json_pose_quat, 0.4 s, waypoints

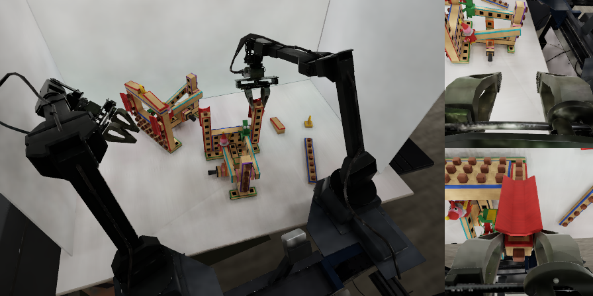R 401 -200 204, -48 11 -87, -22 -98 0, 31. L 327 235 312, -38 -69 -62, -92 30 24, 44. Camera -220 190 828, 60 -24 -76, -38 -92 -1
{"right": {"position": [0.401, -0.200, 0.204], "rotation": [0.028, -0.961, 0.105, 0.255], "gripper": 0.031}, "left": {"position": [0.327, 0.235, 0.312], "rotation": [0.406, 0.568, -0.697, 0.162], "gripper": 0.044}}

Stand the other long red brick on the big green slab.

{"right": {"position": [0.401, -0.200, 0.200], "rotation": [0.027, -0.960, 0.105, 0.258], "gripper": 0.000}, "left": {"rotation": [0.406, 0.569, -0.697, 0.162]}}
